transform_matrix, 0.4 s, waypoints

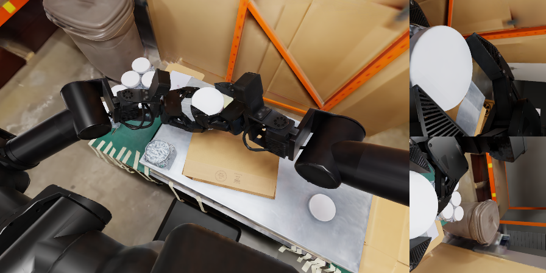R 415 184 434, 28 86 -42, 95 -30 0, 90. L 417 151 374, 54 -74 -41, -81 -59 1, 92. Camera 158 49 914, 30 15 -94, 45 -89 0
right matrix: 0.126 0.953 0.276 0.415 0.404 -0.303 0.863 0.184 0.906 0.003 -0.424 0.434; gripper: 0.090
left matrix: 0.250 -0.805 0.537 0.417 -0.325 -0.593 -0.737 0.151 0.912 0.010 -0.410 0.374; gripper: 0.092

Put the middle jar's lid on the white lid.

right matrix: -0.064 0.988 -0.140 0.408 0.417 0.154 0.896 0.184 0.907 -0.001 -0.422 0.434; gripper: 0.050
left matrix: 0.112 -0.966 0.234 0.412 -0.396 -0.259 -0.881 0.148 0.911 0.006 -0.412 0.376; gripper: 0.051
